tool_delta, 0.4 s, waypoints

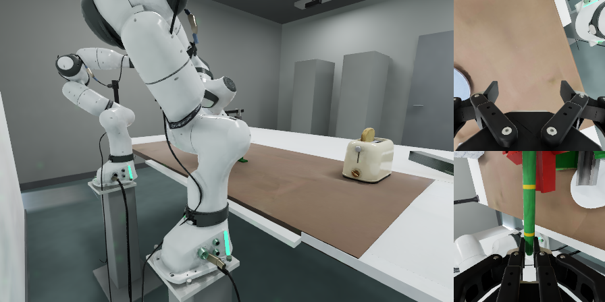R -169 147 1092, -52 59 61, 31 80 -51, 13. L -348 56 1412, -1 100 0, -97 0 -25, 87. Camera 327, 0 22 98, 100 0 0

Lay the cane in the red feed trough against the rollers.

R526501507501498500487 L500501500500500500501
